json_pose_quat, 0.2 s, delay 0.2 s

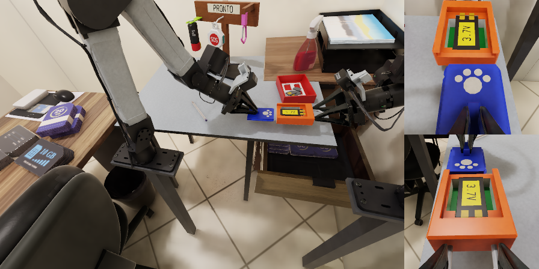R 220 -156 55, -3 91 -42, 100 3 -1, 40. L 210 25 57, 0 -86 -51, -100 -2 3, 9. Camera -241 4 438, 62 29 -73, 28 -95 -14
{"right": {"position": [0.220, -0.156, 0.055], "rotation": [0.391, -0.590, -0.600, -0.372], "gripper": 0.040}, "left": {"position": [0.210, 0.025, 0.057], "rotation": [0.357, 0.627, -0.601, 0.344], "gripper": 0.009}}

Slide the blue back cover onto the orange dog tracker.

{"right": {"gripper": 0.000}, "left": {"position": [0.216, 0.021, 0.064], "rotation": [0.355, 0.621, -0.602, 0.355], "gripper": 0.000}}
